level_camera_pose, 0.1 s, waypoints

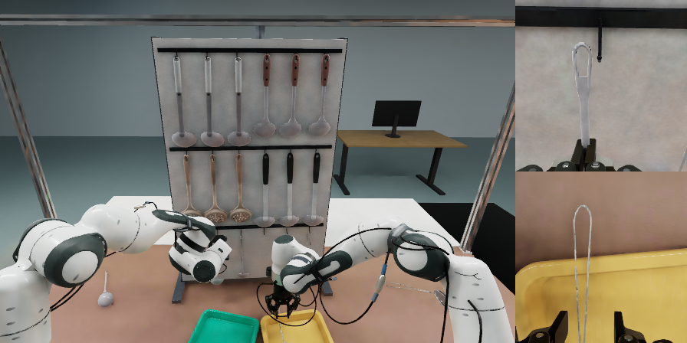R 103 979 843, 2 100 -6, 100 -1 5, 42. L -182 811 1008, -5 50 86, 100 -1 6, 6. Camera 1057, 0 38 92, 100 0 0
R526745461502600494600499505042 L455703502495550586600499506006

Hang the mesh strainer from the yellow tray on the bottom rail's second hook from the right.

R524751462500600494600501506042 L454703502495551586600500506000
